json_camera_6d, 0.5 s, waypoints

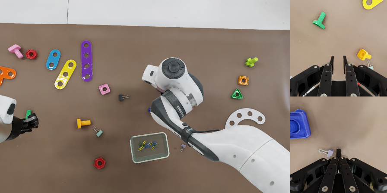R 74 -32 888, -2 15 99, -38 -92 13, 0. L -409 111 676, -3 15 99, 85 -51 10, 22. Camera 883, 3 -15 -99
{"right": {"position": [0.074, -0.032, 0.888], "rotation": [-0.924, 0.373, -0.079, -0.381, -0.915, 0.132], "gripper": 0.000}, "left": {"position": [-0.409, 0.111, 0.676], "rotation": [-0.519, -0.847, 0.116, 0.854, -0.509, 0.103], "gripper": 0.022}}

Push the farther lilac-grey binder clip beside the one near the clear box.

{"right": {"position": [0.097, 0.019, 0.874], "rotation": [-0.975, 0.213, -0.062, -0.220, -0.965, 0.144], "gripper": 0.000}, "left": {"position": [-0.409, 0.111, 0.676], "rotation": [-0.520, -0.847, 0.116, 0.854, -0.510, 0.103], "gripper": 0.022}}
